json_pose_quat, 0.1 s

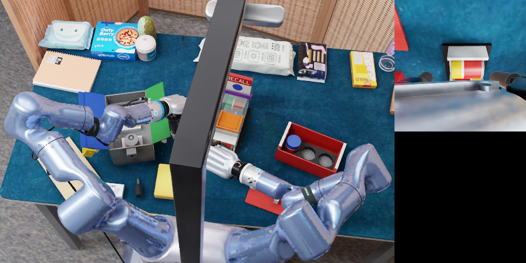R 319 -28 101, 41 -6 -91, 15 99 1, 75, tips -23 59 137, -29 153 136, -29 83 76, -47 87 73, -63 88 64. L 356 86 183, -49 -45 -74, 83 -50 -24, 58, tips 33 70 137, 38 147 134, 36 85 76, 53 87 71, 71 91 66. Camera -339 -48 1463, 48 7 -87, 15 -99 0
{"right": {"position": [0.319, -0.028, 0.101], "rotation": [0.210, 0.076, 0.975, -0.013], "gripper": 0.075, "thumb": [-0.023, 0.059, 0.137], "index": [-0.029, 0.153, 0.136], "middle": [-0.029, 0.083, 0.076], "ring": [-0.047, 0.087, 0.073], "little": [-0.063, 0.088, 0.064]}, "left": {"position": [0.356, 0.086, 0.183], "rotation": [0.067, 0.792, 0.495, -0.352], "gripper": 0.058, "thumb": [0.033, 0.070, 0.137], "index": [0.038, 0.147, 0.134], "middle": [0.036, 0.085, 0.076], "ring": [0.053, 0.087, 0.071], "little": [0.071, 0.091, 0.066]}}

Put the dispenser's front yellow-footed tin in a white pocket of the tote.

{"right": {"position": [0.349, -0.024, 0.092], "rotation": [0.215, 0.076, 0.973, -0.013], "gripper": 0.082, "thumb": [-0.023, 0.060, 0.137], "index": [-0.029, 0.152, 0.136]}, "left": {"gripper": 0.065, "thumb": [0.033, 0.071, 0.137]}}
